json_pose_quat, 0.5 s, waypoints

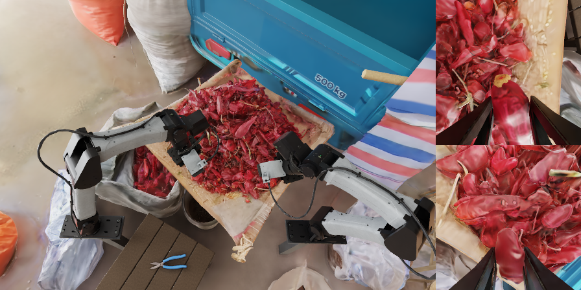R 187 -253 628, 39 13 -91, 87 28 41, 30. L 221 64 588, 0 -14 -99, -61 78 -11, 42. Camera -193 -25 1428, 50 -1 -87, 2 -100 3
{"right": {"position": [0.187, -0.253, 0.628], "rotation": [0.121, 0.573, 0.792, 0.171], "gripper": 0.030}, "left": {"position": [0.221, 0.064, 0.588], "rotation": [0.021, 0.324, -0.944, 0.067], "gripper": 0.042}}

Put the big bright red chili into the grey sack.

{"right": {"position": [0.174, -0.133, 0.648], "rotation": [0.100, 0.392, 0.855, 0.325], "gripper": 0.028}, "left": {"position": [0.269, 0.172, 0.627], "rotation": [0.077, 0.571, -0.814, 0.070], "gripper": 0.040}}
